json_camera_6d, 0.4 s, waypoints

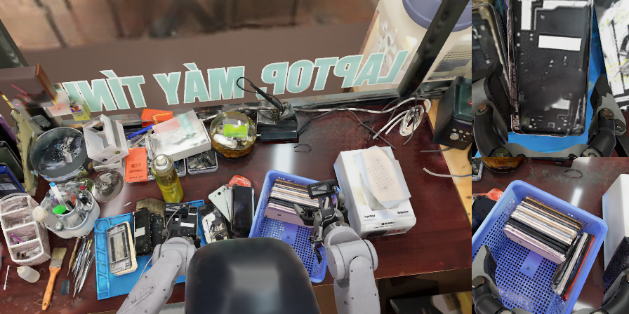R 223 121 1202, -18 -47 87, 98 -19 9, 121. L -161 245 1323, -4 -5 100, 100 4 4, 88. Camera 1332, 0 -46 -89
{"right": {"position": [0.223, 0.121, 1.202], "rotation": [-0.122, -0.862, -0.492, 0.977, -0.192, 0.094], "gripper": 0.121}, "left": {"position": [-0.161, 0.245, 1.323], "rotation": [0.039, -0.998, -0.049, 0.998, 0.036, 0.044], "gripper": 0.088}}

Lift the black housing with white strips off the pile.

{"right": {"position": [0.223, 0.121, 1.202], "rotation": [-0.122, -0.862, -0.492, 0.977, -0.192, 0.094], "gripper": 0.121}, "left": {"position": [-0.161, 0.243, 1.323], "rotation": [0.039, -0.998, -0.056, 0.998, 0.036, 0.044], "gripper": 0.081}}
